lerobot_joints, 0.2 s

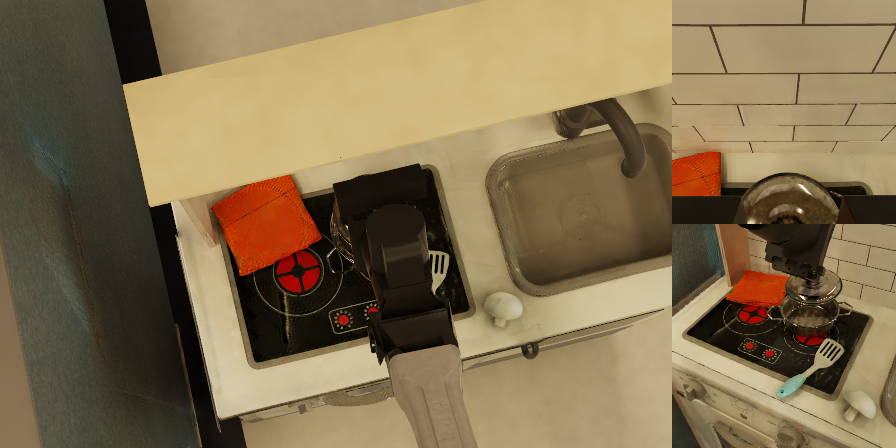R joints -3 95 55 1 -2 -2, 432 -16 91, 79 0 -62, 0 -100 0, 13. Camera 191 89 1438, 18 -4 -98, -24 -97 0
{"j1.pos": -2.8, "j2.pos": 94.9, "j3.pos": 55.0, "j4.pos": 1.5, "j5.pos": -2.1, "j6.pos": -1.6, "grip.pos": 18}

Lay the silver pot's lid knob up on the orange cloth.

{"j1.pos": -1.3, "j2.pos": 95.7, "j3.pos": 55.5, "j4.pos": 1.7, "j5.pos": -1.0, "j6.pos": -0.5, "grip.pos": 0}
